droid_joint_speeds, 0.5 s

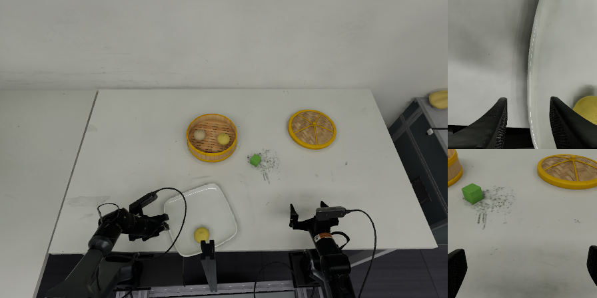R joints 2 0 1 0 27 -1, 167 -290 125, 91 6 -42, 7 -100 1, 100. L joints -6 52 -15 -30 50 -8, 116 208 63, 14 -39 -91, 35 -84 41, 35. Camera -146 12 987, 54 -2 -84, -2 -100 1

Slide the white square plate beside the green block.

[0.00, 0.00, 0.00, 0.00, 0.00, 0.00, 0.00, -0.16, 0.14, 0.07, -0.10, -0.25, 0.00, 0.66]
